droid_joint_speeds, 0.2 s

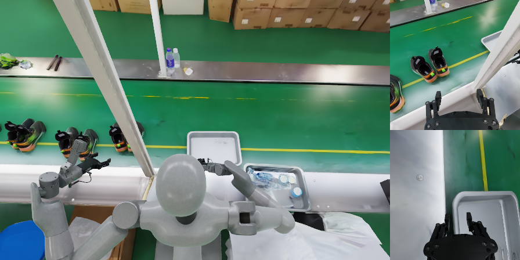R joints 11 47 -39 -125 -15 33 46, 355 -42 52, 39 55 -74, 88 1 47, 34. L joints 70 47 -105 -123 -57 58 -65, 253 415 346, 73 -33 -60, -39 -92 3, 70. Camera -155 -31 1253, 54 1 -84, 3 -100 1

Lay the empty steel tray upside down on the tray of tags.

[0.15, -0.05, -0.07, 0.05, -0.16, 0.13, 0.05, 0.51, 0.00, 0.00, 0.00, 0.00, 0.00, 0.00, 0.00, 0.00]
